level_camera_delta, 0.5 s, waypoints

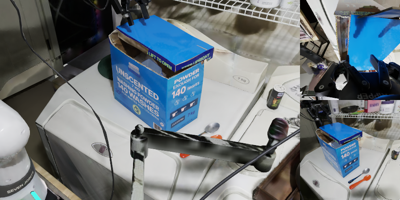R -33 372 833, 34 87 -34, 74 -2 68, 56. Camera 706, 0 64 77, 100 0 0

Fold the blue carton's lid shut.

R491462496500500504504
